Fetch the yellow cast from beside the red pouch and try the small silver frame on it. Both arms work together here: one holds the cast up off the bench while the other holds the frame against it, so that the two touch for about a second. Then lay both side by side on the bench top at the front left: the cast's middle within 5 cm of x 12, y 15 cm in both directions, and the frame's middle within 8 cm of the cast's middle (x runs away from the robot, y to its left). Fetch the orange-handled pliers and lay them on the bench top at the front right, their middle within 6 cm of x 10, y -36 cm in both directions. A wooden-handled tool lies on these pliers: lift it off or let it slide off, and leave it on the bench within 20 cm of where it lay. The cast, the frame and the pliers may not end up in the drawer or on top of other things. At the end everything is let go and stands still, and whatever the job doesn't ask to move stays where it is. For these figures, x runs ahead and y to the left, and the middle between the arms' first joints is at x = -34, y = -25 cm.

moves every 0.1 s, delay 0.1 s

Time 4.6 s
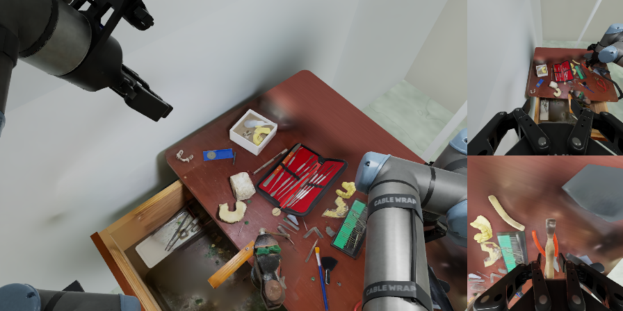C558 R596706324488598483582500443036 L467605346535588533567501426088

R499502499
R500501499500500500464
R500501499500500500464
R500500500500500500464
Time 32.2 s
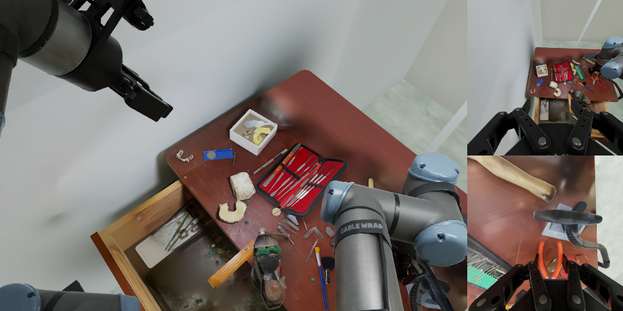C558 R585709303498594466533469411051 L467605346535588533567501426088

R500499500501500500460
hold
hold
hold
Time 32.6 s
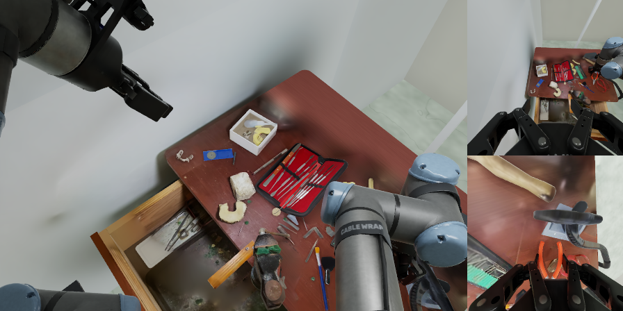C558 R585709303498594467533469411051 L467605346535588533567501426088

hold
R500495500
R500491500
R500487500
R500483500
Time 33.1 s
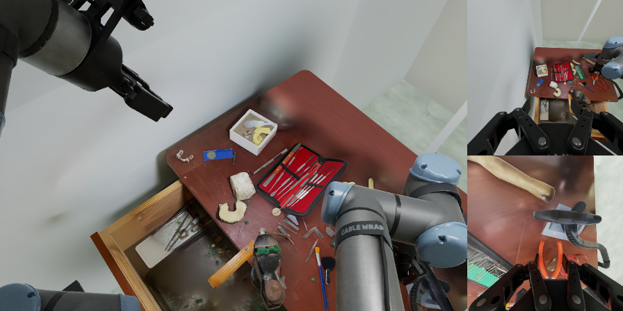C558 R585708303498595468533470411051 L467605346535588533567501426088

R500481500
R500481500
R500485500
R500490500
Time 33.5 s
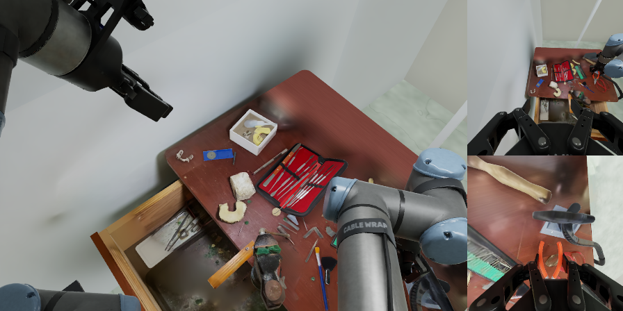C558 R586704303498595468533470411051 L467605346535588533567501426088

R500494499
R500497499
hold
hold
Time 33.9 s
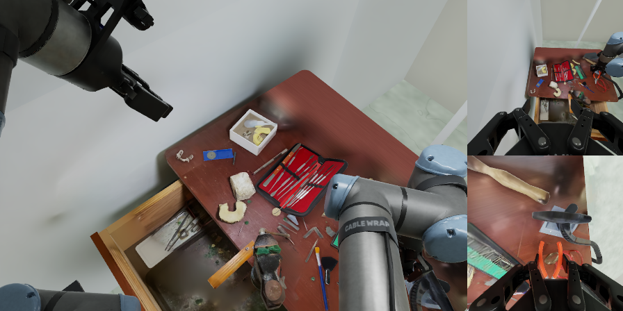C558 R586702303498595467533470411051 L467605346535588533567501426088

hold
hold
hold
hold
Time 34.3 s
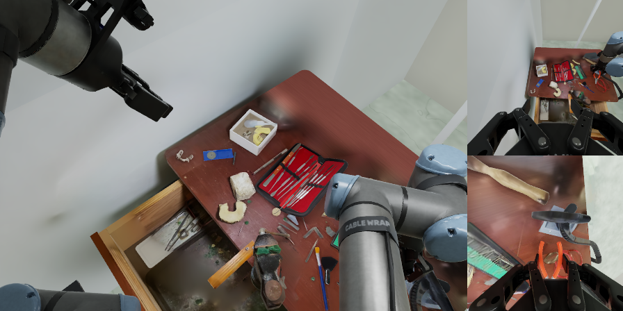C558 R585702303498594467533470411051 L467605346535588533567501426088

R499501499500501500490
R498501496501504499490
R495501492502509497490
R491501485504515495490
R488500480506522493490
R484500473507527491490
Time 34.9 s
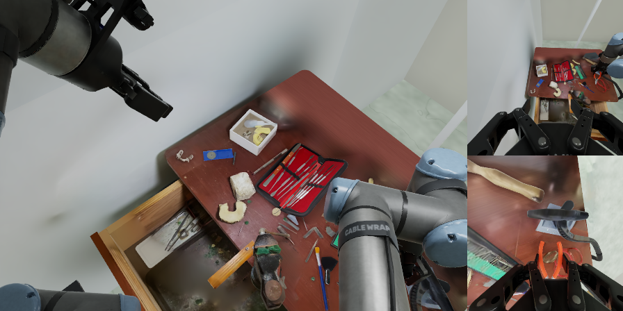C558 R585702301498595468527470408051 L467605346535588533567501426088

R480501466509533490490
R477502458510537489490
R475503452511540489490
R473504446512543490490
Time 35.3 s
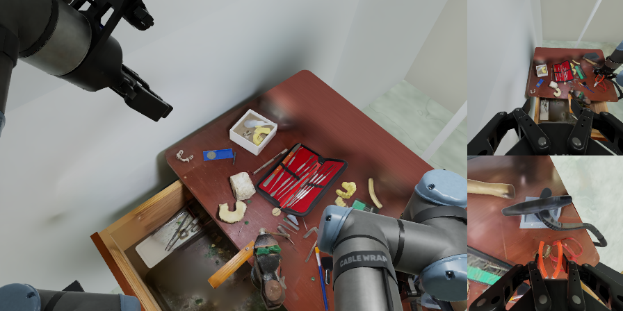C558 R580702291499597476496476403051 L467605346535588533567501426088

R472504441512544491490
R471505438513545492490
R472506436512544493490
R472507436512543495490
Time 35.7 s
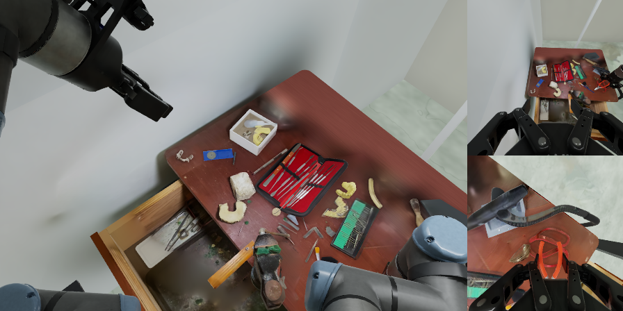C558 R573703277499599486459487410051 L467605346535588533567501426088

R474508438511540496490
R476507442510536497490
R479507449509531498490
R483506457508526499490
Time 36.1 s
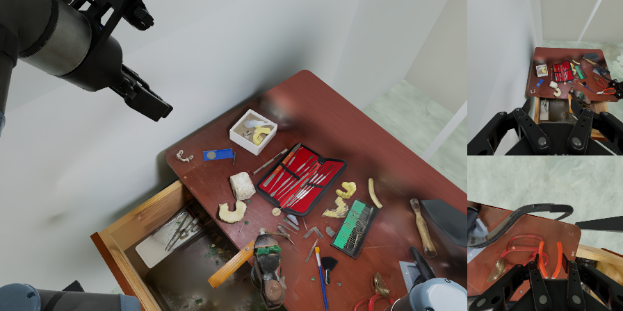C558 R568705264500600494435495425051 L467605346535588533567501426088

R487504469506519499490
R492503480504512500490
R495502489502507500490
R497501495501503500490
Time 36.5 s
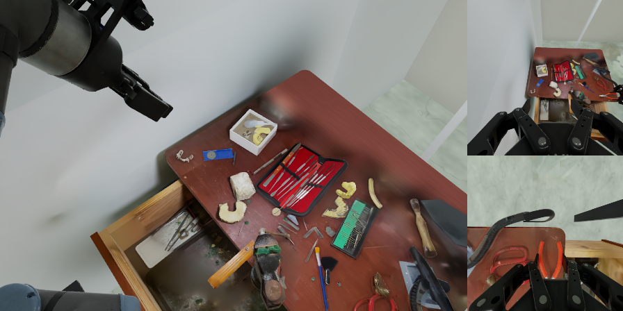C558 R564706255500600499422499437051 L467605346535588533567501426088

R498500498
hold
hold
hold
